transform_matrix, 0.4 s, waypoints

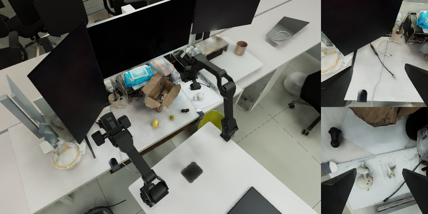R 395 -330 140, 10 5 -99, 91 -40 7, 76. L 352 298 300, 75 -3 -66, -2 -100 2, 85. Camera -224 422 1230, 45 -36 -82, -62 -78 0
right matrix: 0.397 0.913 0.095 0.395 0.914 -0.402 0.052 -0.330 0.085 0.066 -0.994 0.140; gripper: 0.076
left matrix: 0.660 -0.024 0.751 0.352 -0.004 -1.000 -0.029 0.298 0.751 0.017 -0.660 0.300; gripper: 0.085

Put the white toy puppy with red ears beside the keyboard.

right matrix: 0.229 0.973 -0.023 0.333 0.973 -0.229 0.003 -0.391 -0.002 -0.023 -1.000 0.081
left matrix: 0.659 -0.025 0.751 0.352 -0.004 -1.000 -0.029 0.298 0.752 0.016 -0.659 0.300
